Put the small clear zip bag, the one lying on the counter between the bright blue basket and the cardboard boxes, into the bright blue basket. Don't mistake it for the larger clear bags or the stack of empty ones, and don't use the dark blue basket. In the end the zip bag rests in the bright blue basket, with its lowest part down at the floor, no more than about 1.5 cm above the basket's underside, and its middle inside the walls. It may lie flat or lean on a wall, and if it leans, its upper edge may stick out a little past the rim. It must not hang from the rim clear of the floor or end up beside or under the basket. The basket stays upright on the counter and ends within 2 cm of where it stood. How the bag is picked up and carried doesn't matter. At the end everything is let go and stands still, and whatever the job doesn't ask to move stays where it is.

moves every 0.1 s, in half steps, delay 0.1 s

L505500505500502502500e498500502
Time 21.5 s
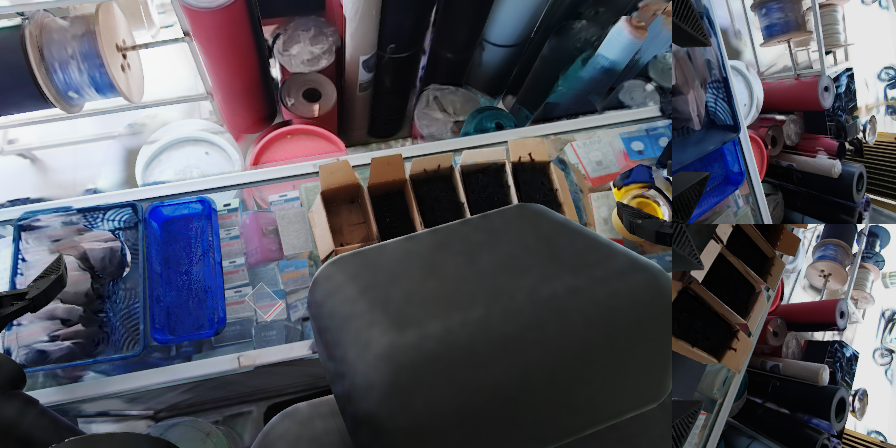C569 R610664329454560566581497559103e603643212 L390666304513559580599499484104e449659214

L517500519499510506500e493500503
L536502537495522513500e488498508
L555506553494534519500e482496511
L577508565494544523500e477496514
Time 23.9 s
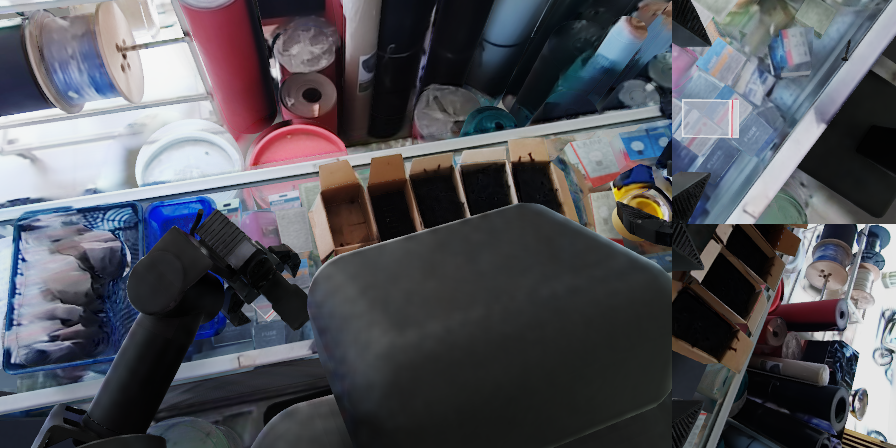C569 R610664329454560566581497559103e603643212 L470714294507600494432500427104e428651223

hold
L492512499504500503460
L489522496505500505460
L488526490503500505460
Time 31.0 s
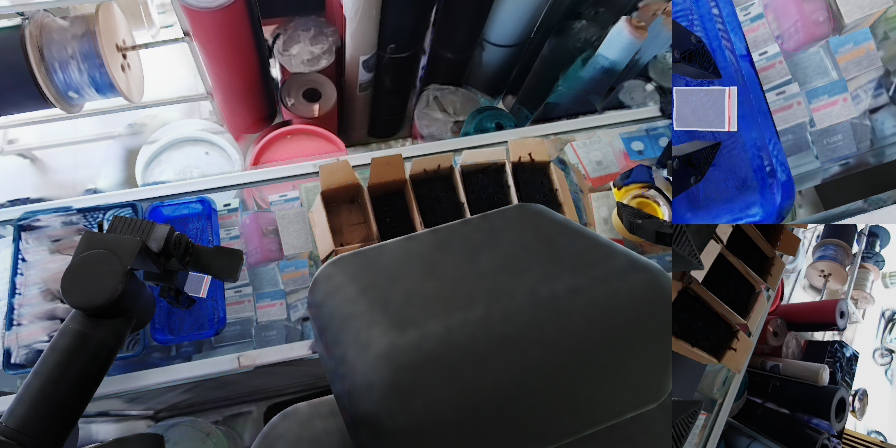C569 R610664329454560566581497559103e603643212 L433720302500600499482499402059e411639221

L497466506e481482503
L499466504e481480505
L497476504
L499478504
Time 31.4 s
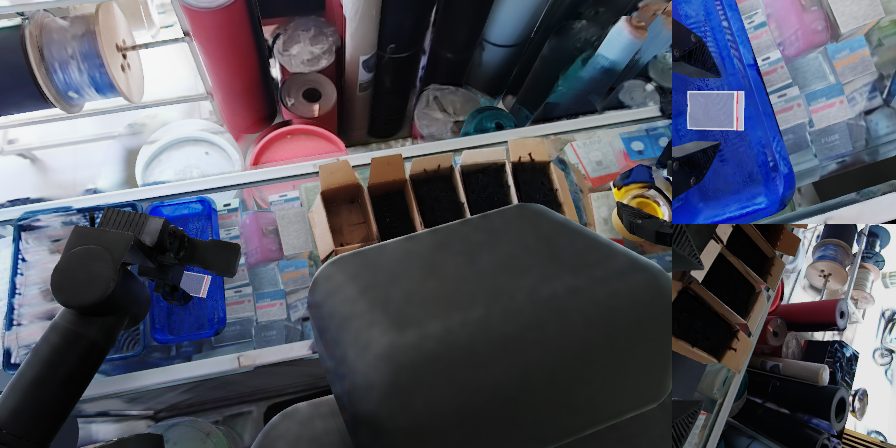C569 R610664329454560566581497559103e603643212 L432714303500600500482500402059e408636221

L500474502
L499466504
L499466504
L499466504e479476506
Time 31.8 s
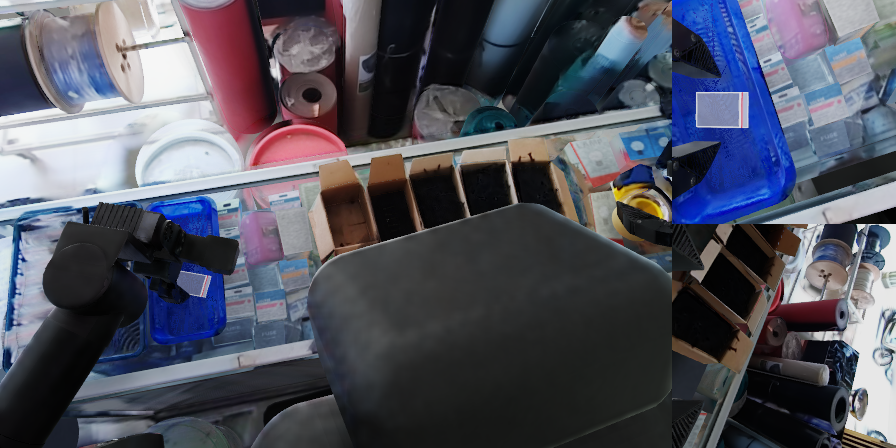C569 R610664329454560566581497559103e603643212 L433709303500600499482499402059e407634221

L499476504e478474508
L495486505
L497496504
hold
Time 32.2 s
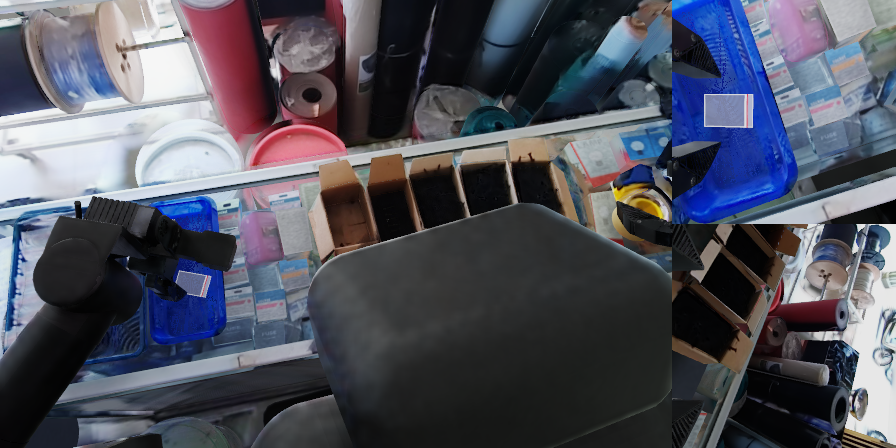C569 R610664329454560566581497559103e603643212 L432706303500600500482500402059e404632222

hold
hold
hold
hold
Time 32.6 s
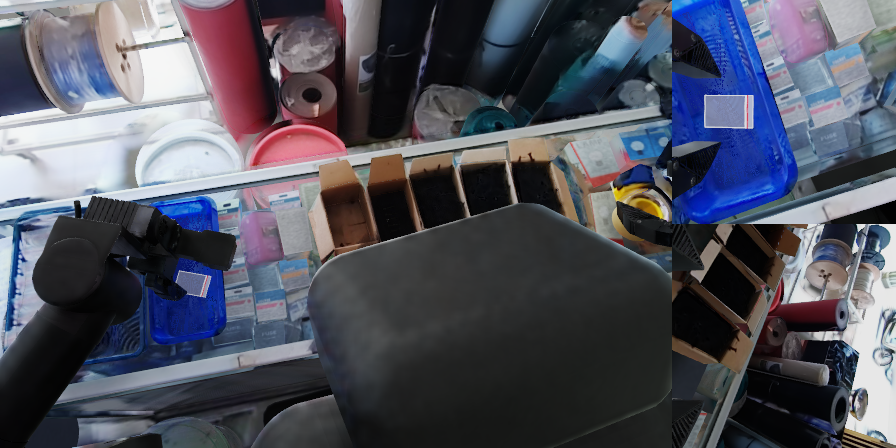C569 R610664329454560566581497559103e603643212 L432706303500600500482500402059e404632222

hold
hold
hold
hold
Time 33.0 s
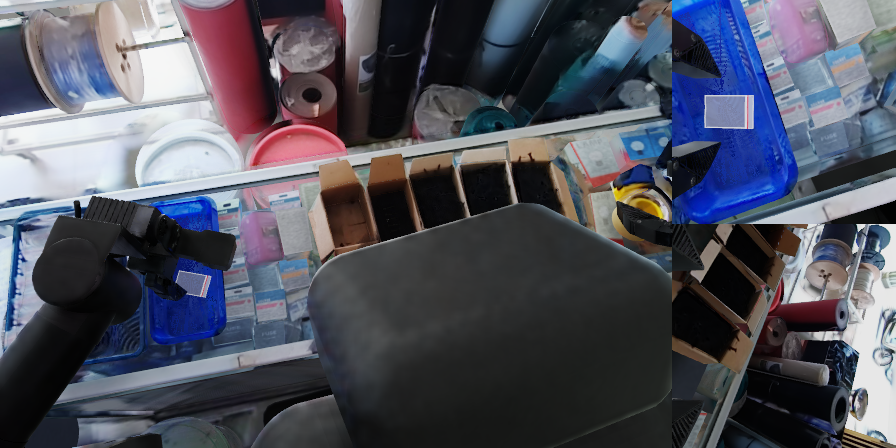C569 R610664329454560566581497559103e603643212 L432706303500600500482500402059e404632222

hold
hold
hold
hold
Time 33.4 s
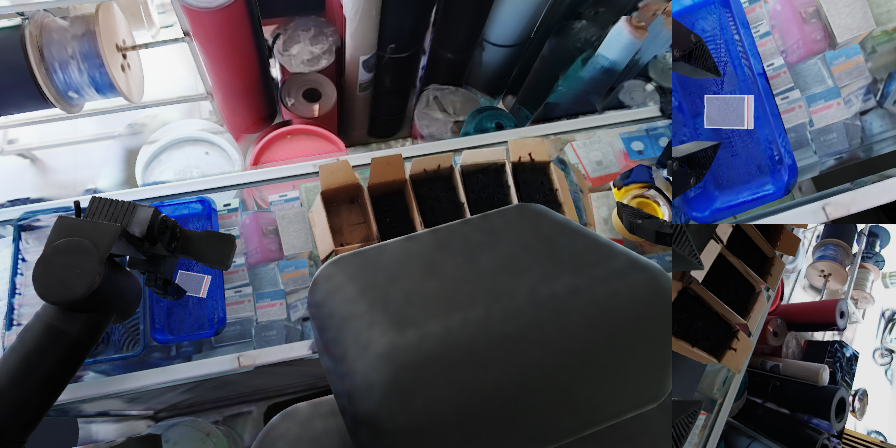C569 R610664329454560566581497559103e603643212 L432706303500600500482500402059e404632222

done
